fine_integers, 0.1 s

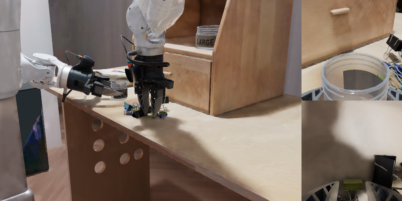R 364 -105 13, 1 0 -100, -14 99 0, 27. L 381 73 35, 69 -68 -26, -70 -71 0, 50. Camera -197 -792 323, 61 74 -29, 77 -64 -1
36406,-10517,1280,-2217,31237,3,2667,38107,7293,3514,20134,-8270,15473,4989

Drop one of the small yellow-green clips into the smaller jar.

36392,-10484,1290,-2217,31237,3,1292,38102,7304,3520,20129,-8287,15488,883
